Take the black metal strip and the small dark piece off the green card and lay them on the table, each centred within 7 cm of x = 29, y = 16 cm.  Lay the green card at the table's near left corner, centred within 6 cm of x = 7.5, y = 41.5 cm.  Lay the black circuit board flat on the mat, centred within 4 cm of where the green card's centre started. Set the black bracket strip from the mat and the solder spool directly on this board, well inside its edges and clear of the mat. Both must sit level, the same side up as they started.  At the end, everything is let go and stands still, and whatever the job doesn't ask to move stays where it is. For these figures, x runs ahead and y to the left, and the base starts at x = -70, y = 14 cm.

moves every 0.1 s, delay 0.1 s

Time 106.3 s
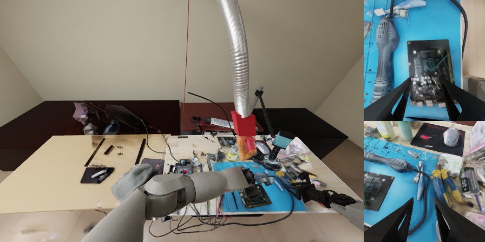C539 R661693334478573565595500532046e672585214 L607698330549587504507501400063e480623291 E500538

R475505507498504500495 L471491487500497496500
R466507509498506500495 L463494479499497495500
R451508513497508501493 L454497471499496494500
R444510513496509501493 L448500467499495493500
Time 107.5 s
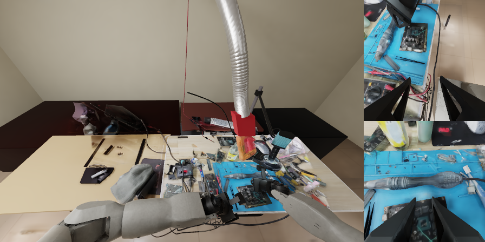C539 R614697343503581559600499495035e651622215 L564686303567572517523501403063e423633271 E500538

R465500501500509502500 L470499489500498498500
R453496501500512501500 L466497489500497498500
R439493498500516502500 L455492483500497497500
R428492495500517504500e425556496 L442497486500496499500
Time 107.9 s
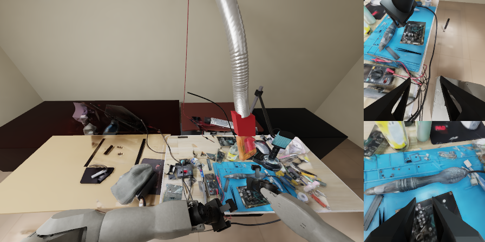C539 R605696343514581557598497480035e641633214 L553684296570569519526500403063e410630264 E500538

R431493492500519503500e372572478 L437496492500496501500
R430493491500521502500e318575468 L435493494499497502500
R434495489500523501500e303567468 L437490495499497502500e450467472
R430499485499525501500e288557468 L436490497499497502500e452465470
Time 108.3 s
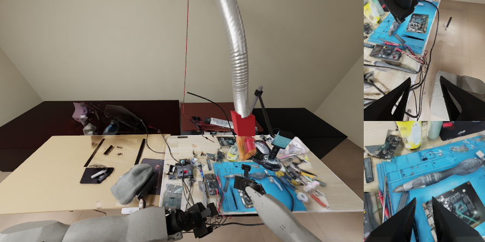C539 R590694342518581556595500470035e622646212 L531681293568570522530500405063e392621254 E500538

R435505484499524502500e297547471 L442492498500497502500e458467472
R440510483498523502500e308537474 L449494498500497502500e465468475
R449517483497521501500e325529476 L463496498
R457523482497519501500e343521479 L476497499
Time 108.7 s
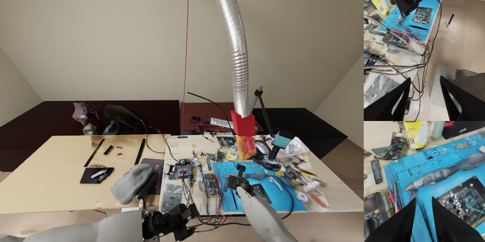C539 R582694343521580557593501464035e603654208 L512678291566572523533500406063e378609244 E500538

R462523483496516501500e363515482 L489499500
R468522483496514501500e384510485 L497499500
R472520484496511502500e405506488
R476516487496508502500e426503491
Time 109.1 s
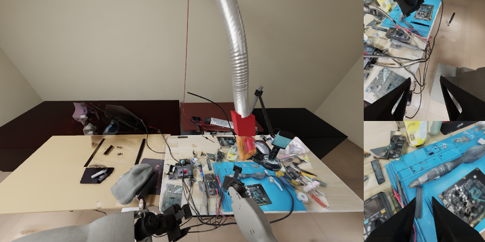C539 R578695341526579555590501456035e584658205 L507678290565572524534500406063e375605242 E500538

R481513490497506502500e447501494
R486509493498503502500e469501496
R492505497
R500503500
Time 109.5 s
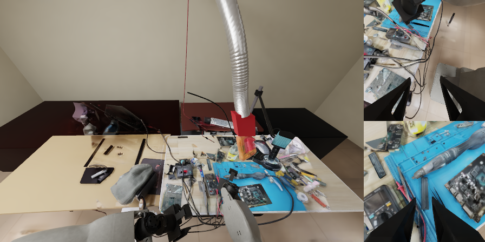C539 R570699338528582551586502450035e565658202 L507678290565572524534500406063e375605242 E500538

R503502500
R500502500
R499502500
R499502500
